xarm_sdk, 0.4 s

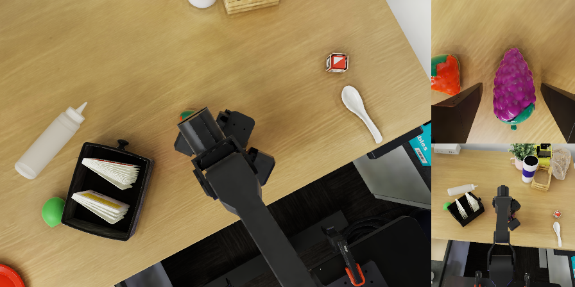R 510 2 21, 22 -15 -96, -79 -61 -9, 70. Camera 484 36 858, 5 -2 -100, -48 -88 0
arm.set_servo_cartesian([510.3, 1.7, 21.3, -174.9, -14.7, -53.6])
arm.set_gripper_position(693)

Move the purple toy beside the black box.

arm.set_servo_cartesian([510.3, 1.7, 21.3, -174.8, -14.7, -53.7])
arm.set_gripper_position(136)
